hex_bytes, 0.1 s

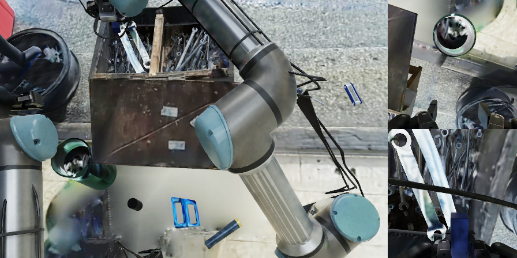R -337 753 665, -19 97 17, -98 -17 -12, 24. L -498 656 332, -8 94 33, -98 0 -21, 61. Camera 1064, -12 93 36, 99 13 0

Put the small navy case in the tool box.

8027FD82F800800800FED8008008008008008004A2
